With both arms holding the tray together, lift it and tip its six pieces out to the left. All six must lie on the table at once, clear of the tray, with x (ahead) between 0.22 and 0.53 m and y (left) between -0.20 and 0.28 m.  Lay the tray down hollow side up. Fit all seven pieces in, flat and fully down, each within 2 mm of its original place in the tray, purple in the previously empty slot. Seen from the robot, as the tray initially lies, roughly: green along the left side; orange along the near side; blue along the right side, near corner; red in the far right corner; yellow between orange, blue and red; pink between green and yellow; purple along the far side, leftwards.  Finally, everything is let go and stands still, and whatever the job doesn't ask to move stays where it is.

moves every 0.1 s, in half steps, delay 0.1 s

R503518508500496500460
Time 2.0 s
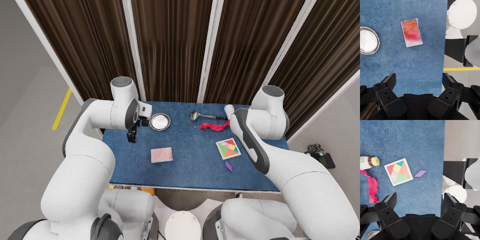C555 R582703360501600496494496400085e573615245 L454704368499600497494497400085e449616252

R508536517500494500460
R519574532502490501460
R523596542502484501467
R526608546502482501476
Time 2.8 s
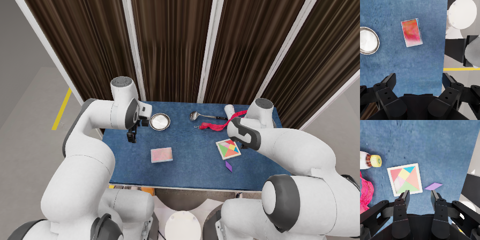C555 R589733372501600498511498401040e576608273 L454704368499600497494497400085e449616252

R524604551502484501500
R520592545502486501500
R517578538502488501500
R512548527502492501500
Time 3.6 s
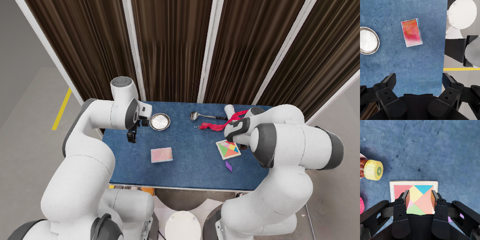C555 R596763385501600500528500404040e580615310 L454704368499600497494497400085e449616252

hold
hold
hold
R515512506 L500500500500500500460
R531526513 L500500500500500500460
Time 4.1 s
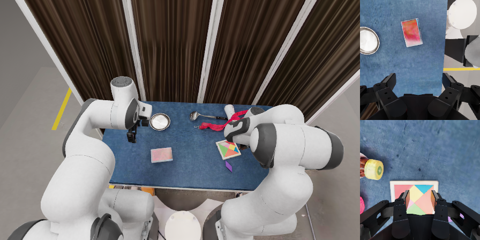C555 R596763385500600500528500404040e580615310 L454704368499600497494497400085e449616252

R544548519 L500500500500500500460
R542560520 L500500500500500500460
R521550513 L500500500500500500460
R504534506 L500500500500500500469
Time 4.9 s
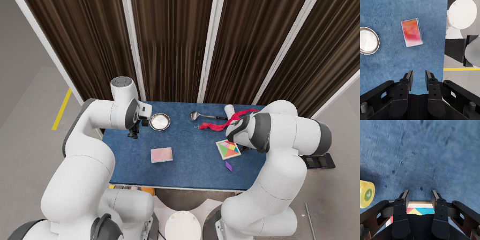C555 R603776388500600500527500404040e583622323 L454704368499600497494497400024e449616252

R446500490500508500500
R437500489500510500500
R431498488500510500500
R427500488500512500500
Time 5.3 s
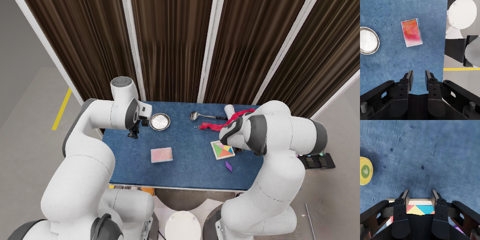C555 R591776386500600499521499402040e579621322 L454704368499600497494497400024e449616252

R427500493501512498500
R426500495501512498500
R428498495501512498500
R432498497500512500500
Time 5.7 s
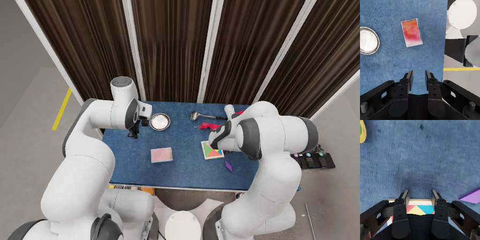C555 R575776384500600500512500401040e572620321 L454704368499600497494497400024e449616252

R433500500500512500500
R430502501500512500500
R438502504500510500500
R451502503498508499500
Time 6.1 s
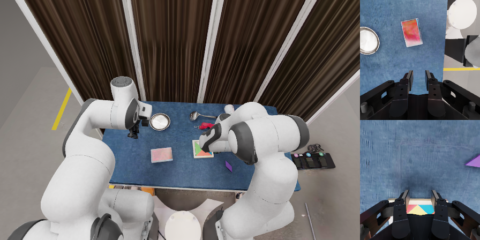C555 R562775384500600500505500400040e567620320 L454704368499600497494497400024e449616252

R472502503
R481500503500502500500
R506484502
R525466502
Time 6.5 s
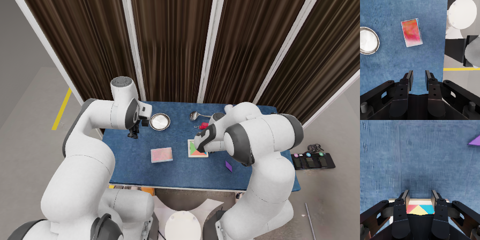C555 R554775385500600500501500400040e564621320 L454704368499600497494497400024e449616252

R550440506504480506500
R563430511507462514500
R561442515509458519500
R533470510505470513500
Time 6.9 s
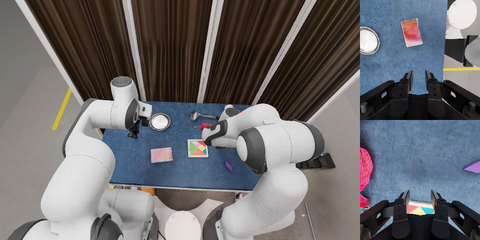C555 R565763388493600504519505402040e571615311 L454704368499600497494497400024e449616252

R521476511505468513500
R514482508504474510500
R539466516507466518500
R546460520510446522500
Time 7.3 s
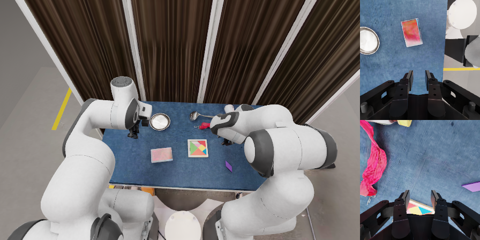C555 R571757390483598505540512409040e575613307 L454704368499600497494497400024e449616252

R554450527512440527500
R560448528512440527500
R553452523511442524500
R546458524511444524500
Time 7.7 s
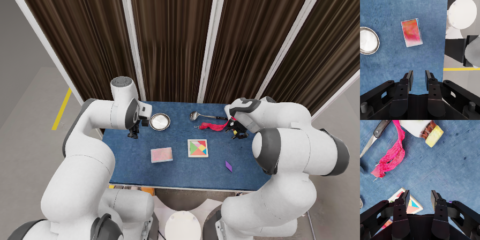C555 R581748394466594504568527432040e580613306 L454704368499600497494497400024e449616252

R550456526511444524500
R557456524511442524500
R557454524510442524500
R554456525510442524500
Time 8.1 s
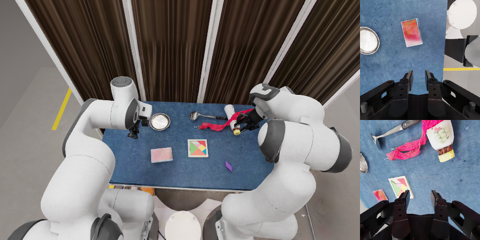C555 R593737400449586493584548475040e587617313 L454704368499600497494497400024e449616252

R549462523509450519500
R543466516506458516500
R527476509504470510500
R518484508501480507500
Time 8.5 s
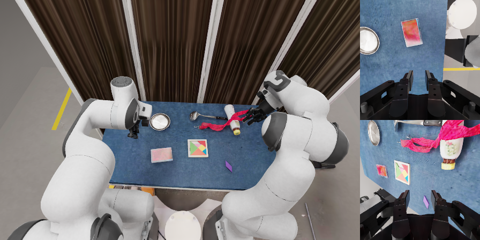C555 R603729404442579480580560508040e594623321 L454704368499600497494497400024e449616252

R510498502501492503500
hold
hold
hold
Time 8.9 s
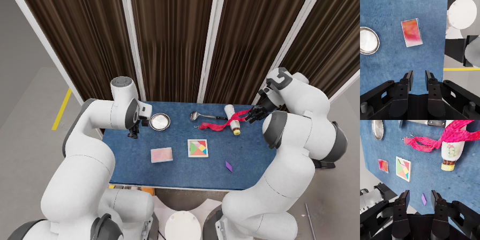C555 R604728405442578477578562513040e595625323 L454704368499600497494497400024e449616253

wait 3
L501500503e500498504
L506500511497500503500e498492521
L516500524495498507500e495482543
L526502537491498511500e494474569
L534506547489498515500e498472586
L542510555490496519500e504472602
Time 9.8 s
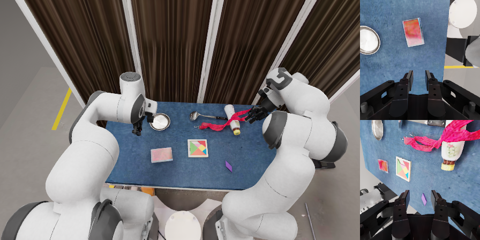C555 R604728405442578477578562513040e595625323 L457704372495600494495493400024e448613260

L554518562491496522500e510478615
L565526567491498522500e521486624
L575536569492498525500e533496631
L586548569495498526500e547508635
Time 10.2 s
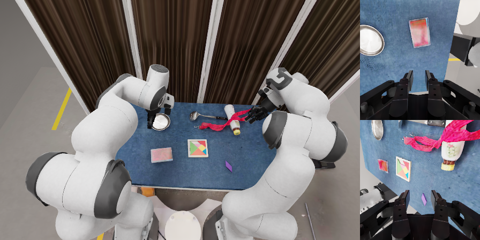C555 R604728405442578477578562513040e595625323 L469708384480597486498486401024e450608283

L599560564499498528500e559522632
L604570557501500529500e570536626
L608580548503500528500e579550616
L612588539506500527500e588562600
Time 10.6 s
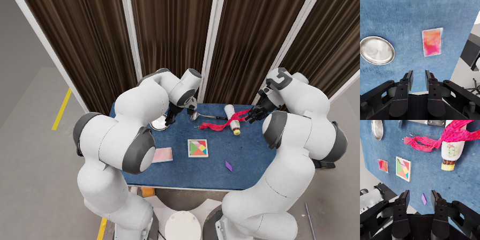C555 R604728405442578477578562513040e595625323 L492724398459590485502485401024e464614313

L606594526509502525500e588570585
L597594517510502524500e585574571
L594594505511502520500e579576553
L581586498511502515500e572572539
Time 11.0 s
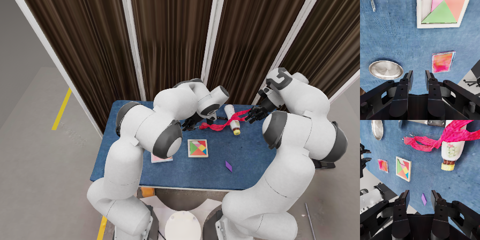C555 R604728405442578477578562513040e595625323 L515745402444582492502492400024e482629330

L568576494510502513500e561566526
L551562493509502510500e549556519
L535544493507502509500e534542512
L519524495504500506500e519524506
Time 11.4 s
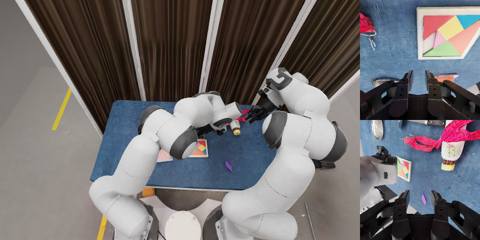C555 R604728405442578477578562513040e595625323 L528761400437577498501499400024e495641336

L506506502e506508502
L498498506
hold
hold
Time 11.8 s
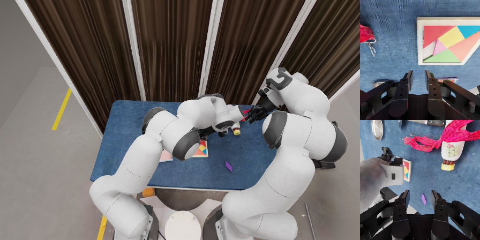C555 R604728405442578477578562513040e595625323 L530763400435576499501500400024e497645336

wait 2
L502516496
L503534497498502499500
L505542498
L504536502
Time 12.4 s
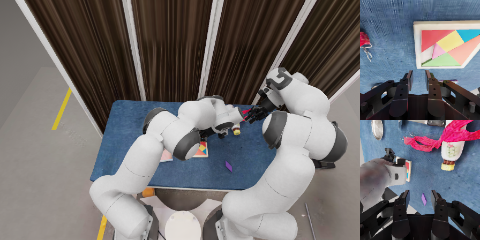C555 R604728405442578477578562513040e595625323 L530767399435576499500499400024e498646337

L502520505
L500518504
L501518503
L501516503
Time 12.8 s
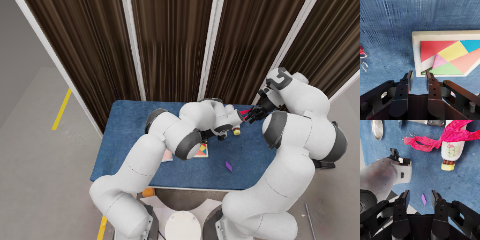C555 R604728405442578477578562513040e595625323 L530772399436576499500499400024e499649338

L503512503
L500510504
L500508504
L500506504
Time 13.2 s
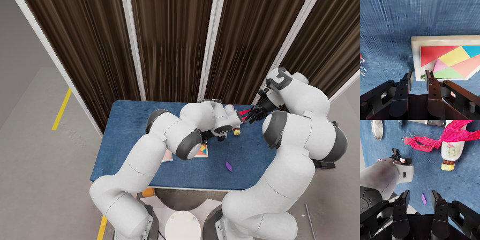C555 R604728405442578477578562513040e595625323 L530774399436576499500499400024e499650339

L500506504
L500506504
L500506504
L501506503
L501506503
L499506502
L499506502
L499506502
L499506502
L501506503
L501506503
R500500500500500500492 L501500503501500498476
R500500500500500500492 L501496503501500498476
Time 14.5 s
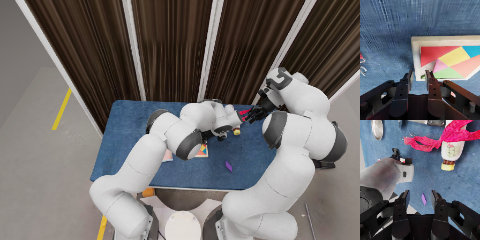C555 R604728405442578477578562513039e595625323 L530773399435576499500499400022e499650339

R500500500500500500495 L499498502501500498479
L499500497500500500488
L499500497500500500490
L499498497500500500490
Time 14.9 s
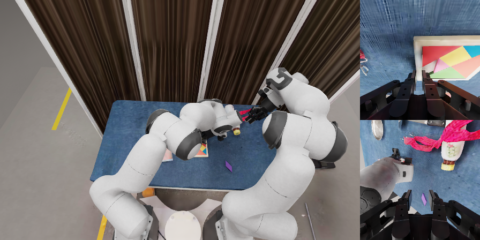C555 R604728405442578477578562513032e595625323 L530773399436577499500499400010e499650339

L497494497500500496490
L496490498499500491490
R483508493498498506500 L496484498500500480490
R469518485496498509500 L494482499499500471490
R442538473492500518500 L491484496498500469490
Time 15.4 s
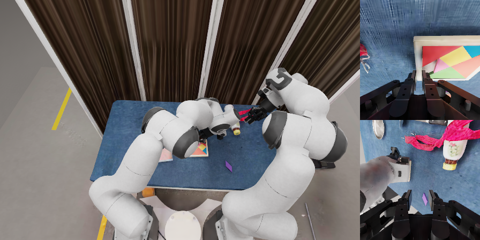C555 R602729403440576475576564512032e595625324 L530772400444583500500500400010e495645338

R425548468490500524500 L489490495500500470490
R414554461488500528500 L495494496500500470490
R417552465491500527500 L493492495500500470490
R416550462491500527500 L490490498498500473490
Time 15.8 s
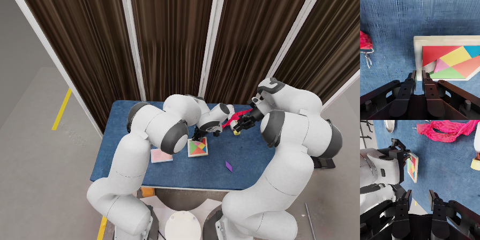C555 R586739396428563469564577507032e596628327 L529770399464593500500500400010e485635336

R416552462489502526500 L492492499499500476490
R410554462491502522500 L498496495498500484490
R409554463495500517500 L500496496498500488490
R416546468499500508500 L503496499
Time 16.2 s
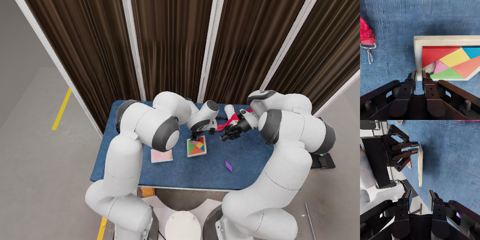C555 R567751387418547466549587501032e596632332 L527769399478598500501500400010e479630335

R424540474 L502496501
R451526481 L501496498
R469516487 L501496498
R490504498
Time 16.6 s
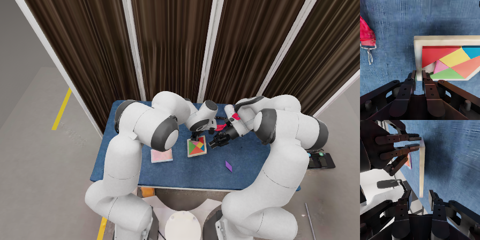C555 R554758381418545465548588500032e593633334 L527769399480598499501500400010e478630335

R497500503
hold
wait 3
R490502498
R483506495
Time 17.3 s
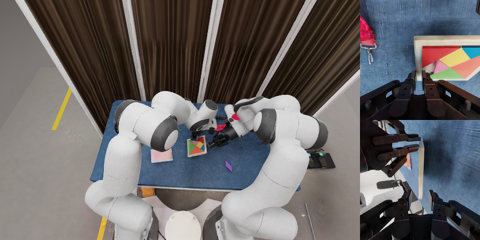C555 R553759381418545466548588500032e593633334 L527769399480598499501499400010e478630335

R476512490
R475514492
R483510495
R491508496
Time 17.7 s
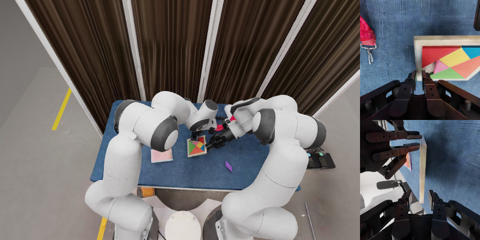C555 R548761379418545465548588500032e592633334 L527769399480598499501499400010e478630335

R498502499500500500468
R498502499500500500468
R500500500500500500472
R500500500500500500480
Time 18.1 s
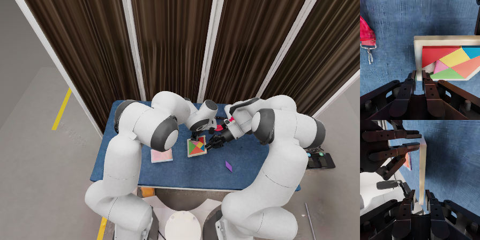C555 R547761379418545465548588500020e591633335 L527769399480598499501499400010e478630335

R498500499499500502489
R498500499499500502491
R500498500501500503491
R499498502502500501491
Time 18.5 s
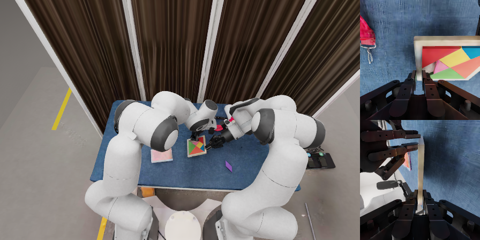C555 R547761379417545466548588500009e592633335 L527769399480598499501499400010e478630335

hold
hold
hold
R495476496502506494491 L506480502504508495490
R491452492505514489491 L507458503507516490490
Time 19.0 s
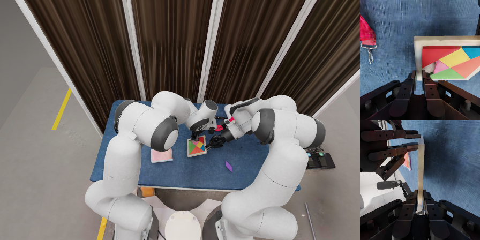C555 R548761379417545467548588500009e590631332 L527768399480598500500500400010e477629334

R477418482513530475491 L510426502512530477490
R467404475517540466491 L510412502516540468490
R458420476520542458491 L507426499517540460490
R452440480517538460491 L501444498515538459490
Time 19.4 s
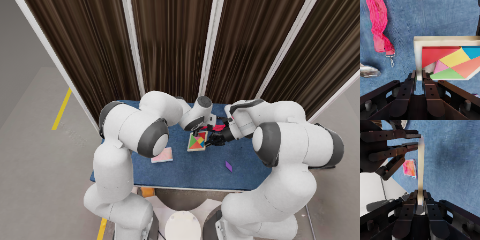C555 R544744376423563491563577495009e580615308 L531752402500599513477512403010e470621325

R450464490515536459491 L499470502512534462490
R470482494508520475491 L499484502507520475490
R470484494508518475491 L498486499505516478490
R487490501505512489491 L502486505506516481490
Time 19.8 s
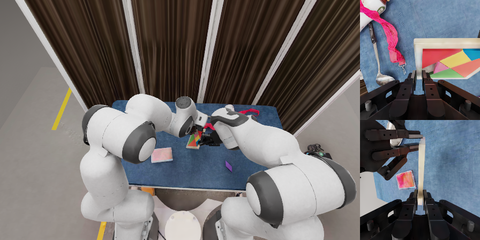C555 R535737374441580512579560487009e568609280 L530745402526595518463527411011e462616319

R470488498509518473491 L497486503506518476490
R480494496503510484491 L496490500504514480490
R471488501505516472491 L496486505505516474490
R483492499503510484491 L498488504504512480490
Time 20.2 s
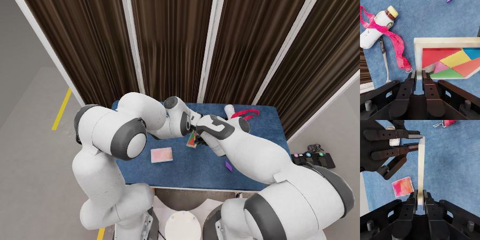C555 R531735374455587521585549480009e565609272 L530743403543589517458537417010e454616322

R472492503505516472491 L495486507506516470490
R466496503501518466491 L493488506505520463490
R457496508502520455491 L490490509502522455490
R460500507497520455491 L491496507499520456490
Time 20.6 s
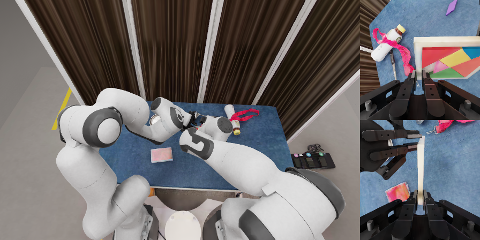C555 R526734375473592527590534472009e561610269 L529740403560579515458547423010e438621328

R469504511493520456491e413526485 L496502509497518462490
R469506511491520455491e411530499 L496506509492518462490
R475510513491516466491 L496510509491514470490
R480510511491512475491 L498512510492510477490
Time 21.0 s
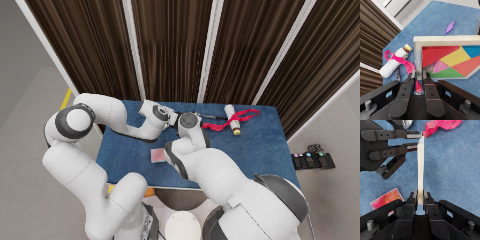C555 R519735377509597524591501458009e544615266 L528740403584554500464556425010e411640338

R488506508491506481491 L501512507494504482490
R491502507491502481491 L501506507493502482490
R490500504490500483491 L498506506493500482490
R488500503492502483491 L498506504492502483490
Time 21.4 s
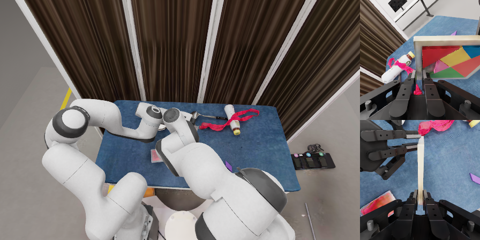C555 R517737378525595517588485456009e537618271 L527742404591541494470556423010e403651341

R492500503494502484491 L500506504494502484490
R495502502494500484491 L503506503493500486490
R503502499495500487491 L509508499494500489490
R509500495494500489491 L517506496496500490490
